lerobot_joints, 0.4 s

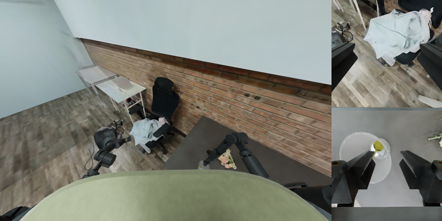R joints -86 70 83 -100 29 103 -12, 368 -318 106, -6 14 -99, 40 -90 -15, 37. L joints -79 -90 106 -100 18 44 -22, 594 396 148, 74 -2 -67, -1 -100 2, 78. Torso joints 340. Base. Camera 120 0 931, 73 1 -69, -1 -100 -2
{"right_j1.pos": -86.3, "right_j2.pos": 70.2, "right_j3.pos": 83.3, "right_j4.pos": -100.3, "right_j5.pos": 29.3, "right_j6.pos": 103.1, "right_j7.pos": -12.3, "right_grip.pos": 47, "left_j1.pos": -79.2, "left_j2.pos": -90.2, "left_j3.pos": 105.7, "left_j4.pos": -99.8, "left_j5.pos": 18.1, "left_j6.pos": 43.5, "left_j7.pos": -21.7, "left_grip.pos": 100, "t1.pos": 340.0, "forward.pos": 0.0, "left.pos": 0.0, "turn_left.pos": 0.0}

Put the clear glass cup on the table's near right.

{"right_j1.pos": -86.4, "right_j2.pos": 70.0, "right_j3.pos": 82.2, "right_j4.pos": -98.5, "right_j5.pos": 29.0, "right_j6.pos": 101.0, "right_j7.pos": -12.3, "right_grip.pos": 0, "left_j1.pos": -79.2, "left_j2.pos": -90.2, "left_j3.pos": 105.7, "left_j4.pos": -99.8, "left_j5.pos": 18.1, "left_j6.pos": 43.5, "left_j7.pos": -21.7, "left_grip.pos": 100, "t1.pos": 340.0, "forward.pos": -0.1, "left.pos": 0.0, "turn_left.pos": 0.0}
